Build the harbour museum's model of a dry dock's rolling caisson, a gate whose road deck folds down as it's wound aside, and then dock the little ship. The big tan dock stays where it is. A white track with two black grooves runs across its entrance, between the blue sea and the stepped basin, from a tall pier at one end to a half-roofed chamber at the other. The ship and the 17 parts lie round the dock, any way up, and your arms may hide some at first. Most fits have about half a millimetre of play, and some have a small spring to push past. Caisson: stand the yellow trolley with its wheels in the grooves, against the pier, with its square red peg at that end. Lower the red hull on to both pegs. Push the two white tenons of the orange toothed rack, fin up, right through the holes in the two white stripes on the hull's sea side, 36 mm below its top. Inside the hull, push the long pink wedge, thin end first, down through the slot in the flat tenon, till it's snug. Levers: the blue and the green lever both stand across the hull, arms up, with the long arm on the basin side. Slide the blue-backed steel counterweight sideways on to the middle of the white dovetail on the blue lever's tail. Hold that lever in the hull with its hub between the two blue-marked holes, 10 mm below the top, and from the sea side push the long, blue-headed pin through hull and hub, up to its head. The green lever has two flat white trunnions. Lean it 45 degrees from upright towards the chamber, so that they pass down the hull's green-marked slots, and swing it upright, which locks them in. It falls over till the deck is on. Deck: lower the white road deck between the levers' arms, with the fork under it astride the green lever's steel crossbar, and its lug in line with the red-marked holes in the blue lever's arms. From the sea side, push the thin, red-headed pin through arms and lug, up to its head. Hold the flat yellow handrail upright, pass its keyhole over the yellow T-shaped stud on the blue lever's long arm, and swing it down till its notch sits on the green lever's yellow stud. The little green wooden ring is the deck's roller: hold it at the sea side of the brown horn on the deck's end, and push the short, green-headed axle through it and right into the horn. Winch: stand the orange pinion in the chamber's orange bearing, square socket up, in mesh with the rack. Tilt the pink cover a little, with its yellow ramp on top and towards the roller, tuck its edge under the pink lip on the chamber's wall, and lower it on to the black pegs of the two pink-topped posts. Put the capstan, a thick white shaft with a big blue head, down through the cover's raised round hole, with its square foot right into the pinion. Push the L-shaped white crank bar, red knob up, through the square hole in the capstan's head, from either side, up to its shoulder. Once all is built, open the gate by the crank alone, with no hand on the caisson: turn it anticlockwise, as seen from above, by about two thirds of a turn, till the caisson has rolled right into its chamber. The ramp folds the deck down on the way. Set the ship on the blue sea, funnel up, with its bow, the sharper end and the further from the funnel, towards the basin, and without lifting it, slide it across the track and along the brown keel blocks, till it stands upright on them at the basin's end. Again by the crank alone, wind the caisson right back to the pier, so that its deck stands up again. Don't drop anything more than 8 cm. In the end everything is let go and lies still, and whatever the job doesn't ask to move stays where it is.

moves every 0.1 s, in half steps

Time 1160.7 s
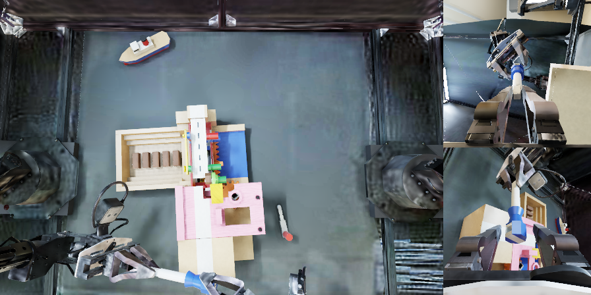C584 R494619204432559543489433573047 L471627205595471487528596495011

R497504503
hold
hold
hold
R500500500498500501460
